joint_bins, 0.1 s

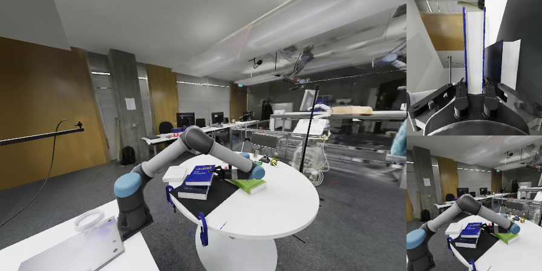R joints -215 -33 65 -38 -67 -88, 518 -78 112, -54 84 -9, 4 -8 -100, 32. Camera -93 -663 590, 67 71 -20, 72 -69 -5

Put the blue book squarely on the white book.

128 126 128 130 128 128 1
